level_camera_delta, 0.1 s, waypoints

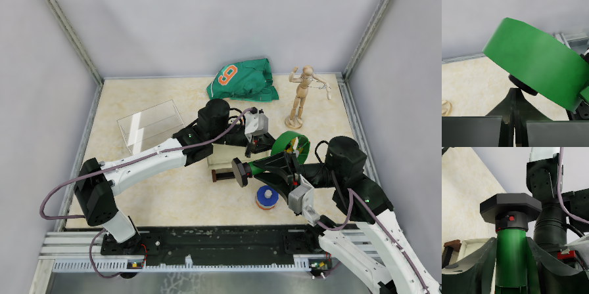R 72 598 273, -99 11 -2, -10 -86 51, 32. L 138 633 365, 99 7 -10, -10 11 -99, 0. Camera 952, -3 87 50, 100 3 0

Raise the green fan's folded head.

R500504504499502499468 L480500498500500499500
